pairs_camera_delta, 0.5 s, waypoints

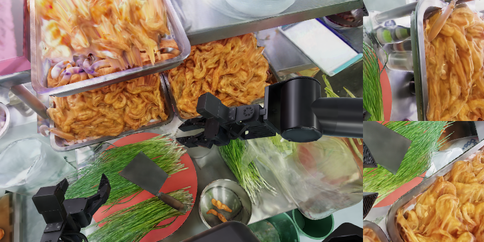R 3 41 707, -69 16 70, 21 -89 41, 31. L -281 162 690, -10 -48 87, 99 -12 4, 103. Camera 1029, 0 -44 -90

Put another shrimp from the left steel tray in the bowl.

R: position x=-87 y=-71 z=-16 rotation rx=+5.3 ry=-14.3 rz=+2.8 grip=+2
